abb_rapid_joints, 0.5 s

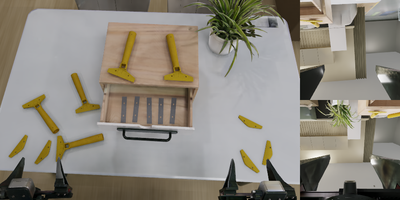R joints -1 1 0 0 -2 -1, 249 -259 346, 100 1 -6, 0 100 1, 85. L joints -1 2 0 -2 -3 2, 248 261 345, 99 4 -10, -3 100 6, 85. Camera 154 -14 969, 39 1 -92, 1 -100 -1
T_ROB_R: MoveAbsJ [-1.2,1.0,0.3,-0.1,-1.5,-1.2], vmax, fine, tool0;
T_ROB_R: g_MoveTo 84.6;
T_ROB_L: MoveAbsJ [-1.0,1.6,0.3,-1.6,-3.2,2.4], vmax, fine, tool0;
T_ROB_L: g_MoveTo 84.6;

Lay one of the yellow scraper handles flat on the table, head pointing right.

T_ROB_L: MoveAbsJ [18.5,35.8,5.9,16.2,27.4,10.0], vmax, fine, tool0;
T_ROB_L: g_MoveTo 49.9;
